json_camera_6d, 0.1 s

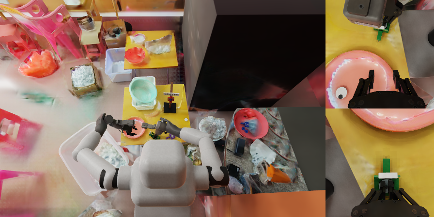R -65 228 1449, -23 40 89, 28 -85 45, 6. L -217 184 1392, 68 39 63, -7 88 -47, 37. Camera 1414, 0 -46 -89
{"right": {"position": [-0.065, 0.228, 1.449], "rotation": [-0.932, -0.353, -0.082, 0.281, -0.847, 0.451], "gripper": 0.006}, "left": {"position": [-0.217, 0.184, 1.392], "rotation": [0.733, -0.269, -0.624, -0.074, 0.881, -0.467], "gripper": 0.037}}

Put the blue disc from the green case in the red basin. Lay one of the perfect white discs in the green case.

{"right": {"position": [-0.065, 0.228, 1.450], "rotation": [-0.932, -0.353, -0.083, 0.281, -0.847, 0.452], "gripper": 0.002}, "left": {"position": [-0.217, 0.184, 1.392], "rotation": [0.733, -0.270, -0.624, -0.074, 0.881, -0.468], "gripper": 0.036}}
